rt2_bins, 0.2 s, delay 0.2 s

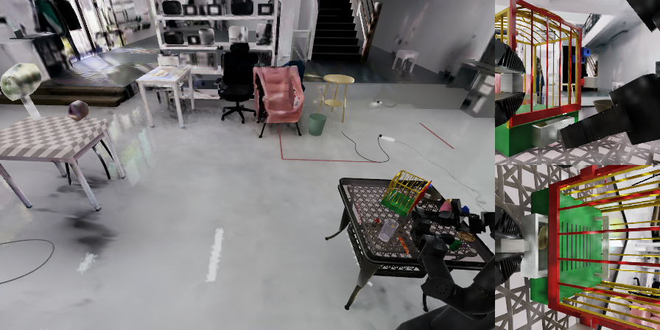R 429 -51 21, 81 35 -47, 40 -92 0, 16. L 414 40 100, 80 -60 0, 0 0 -100, 22. Camera -163 1197 1055, 77 -23 -59, -29 -96 0

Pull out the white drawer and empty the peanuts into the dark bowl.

0 109 120 128 128 128 128 255 128 128 128 128 128 128 254
